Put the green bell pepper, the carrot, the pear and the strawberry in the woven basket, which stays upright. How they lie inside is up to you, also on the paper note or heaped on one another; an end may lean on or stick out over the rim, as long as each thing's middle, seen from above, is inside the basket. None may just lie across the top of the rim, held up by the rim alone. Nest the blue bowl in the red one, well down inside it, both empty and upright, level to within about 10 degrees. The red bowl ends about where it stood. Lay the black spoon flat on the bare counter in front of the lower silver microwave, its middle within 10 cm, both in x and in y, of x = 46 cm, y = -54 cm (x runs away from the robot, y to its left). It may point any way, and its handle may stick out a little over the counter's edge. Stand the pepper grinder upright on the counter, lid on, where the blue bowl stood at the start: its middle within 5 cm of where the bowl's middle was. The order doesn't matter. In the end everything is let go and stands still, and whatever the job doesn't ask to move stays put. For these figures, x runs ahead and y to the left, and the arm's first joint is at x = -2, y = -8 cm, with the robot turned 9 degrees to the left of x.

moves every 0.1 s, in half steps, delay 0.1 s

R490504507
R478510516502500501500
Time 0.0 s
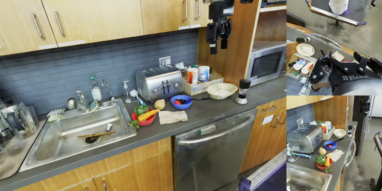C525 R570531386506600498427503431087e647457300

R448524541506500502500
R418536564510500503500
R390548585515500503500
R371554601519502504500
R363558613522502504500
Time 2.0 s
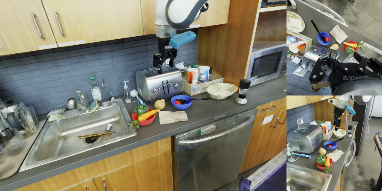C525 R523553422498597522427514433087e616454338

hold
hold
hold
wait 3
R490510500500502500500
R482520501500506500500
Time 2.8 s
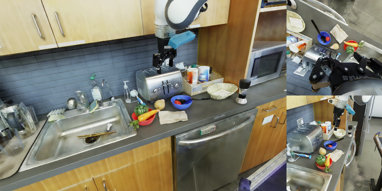C525 R523553422498597523427514433087e615454339

R453550503499522504500
R428576507500536507500
R402602508499556512500
R384618509498570513500
R377624509499580514500
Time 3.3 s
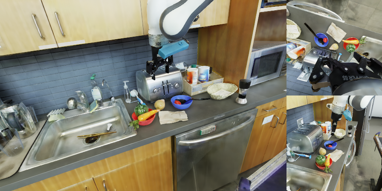C525 R515563422500597524414512450087e609458346

R376624513501584516500
R378622517502582514500
R380620518502580514500
R394606519505566511500
R407594519504552508500
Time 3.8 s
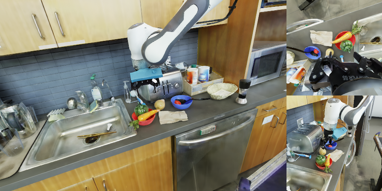C525 R495585422503597522400503499087e591471359

R431568516505534504500
R449544515503522502500
R471520513503512500500
R486506509504506498500
R495498506
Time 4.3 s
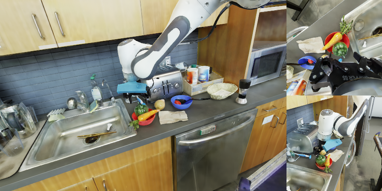C525 R483597424503597523402499518087e580483363

R500496503
R503496500
R504498498
hold
hold
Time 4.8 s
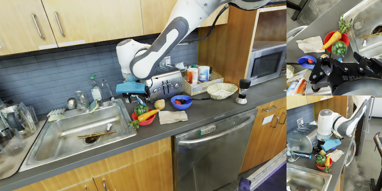C525 R483596425504597524402500519087e579483363

hold
hold
hold
hold
hold
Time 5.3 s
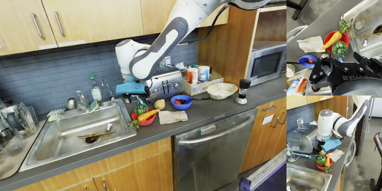C525 R483597424505597525402500519087e578484362

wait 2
R507516508
R512530514497502500500
R515556521
R512576524
R503582522
R496582522
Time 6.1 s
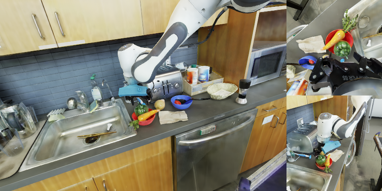C525 R486603427507597523402502520087e578486364

R490570520
R489558519
R489538515
R489520512
R487506511502496504460
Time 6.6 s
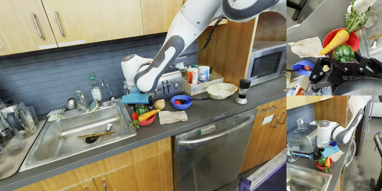C525 R487614429507597522402503521087e575492367

R490502507502496504460
R490502507502496504460
R494506505503496502460
R494490505503496502460
R494474505502498504460
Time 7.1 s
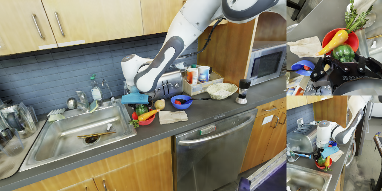C525 R486614429507597523402502521079e575492367

R495442504
R496412502
R501408498
R509416492
R512446487495498496490
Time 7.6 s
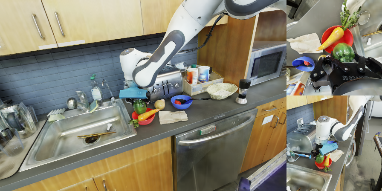C525 R484605432504597526402499521079e576489366

R513472482494496495490
R514488481492496497490
R513496482492498497490
R513496482494498498490
R513494482494498498490
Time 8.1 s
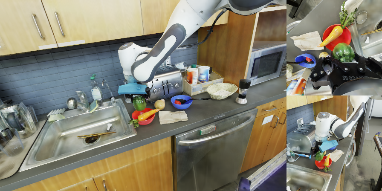C525 R484600432505596526402499520079e577487365

R512494484494498498490
R511492488
R508492493
R507494498
R503498500
